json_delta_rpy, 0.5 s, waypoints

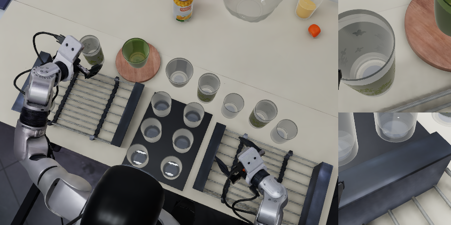R 273 -153 86, 46 79 -41, 87 -50 2, 83. L 361 311 135, 77 -21 -60, -27 -96 -2, 83. Camera 41 -69 1020, 27 11 -95, 38 -93 0

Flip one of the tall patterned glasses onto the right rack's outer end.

{"left": {"position": {"x": 32.1, "y": 33.5, "z": 8.8}, "rotation": {"roll": 1.0, "pitch": 7.7, "yaw": 10.7}}}
